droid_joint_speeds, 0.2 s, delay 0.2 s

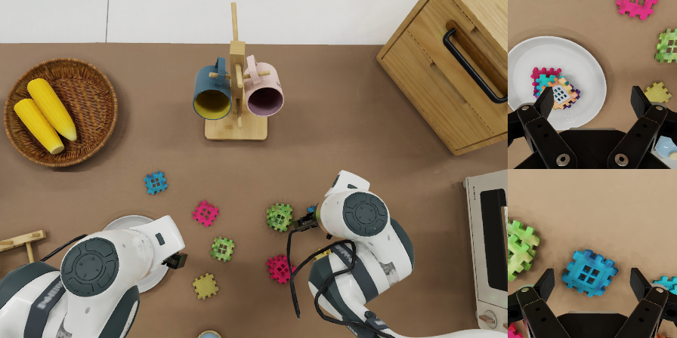R joints 1 15 21 -128 -8 143 11, 501 -166 16, 1 2 -100, 33 -94 -1, 87. L joints -13 -8 -12 -139 -2 131 -3, 433 213 116, -1 2 -100, -32 -95 -2, 87. Camera 487 4 911, 15 -1 -99, -2 -100 1

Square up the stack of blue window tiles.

[-0.01, 0.02, 0.01, -0.03, -0.03, 0.07, -0.04, 0.00, 0.00, 0.00, 0.00, 0.00, 0.00, 0.00, 0.00, 0.01]
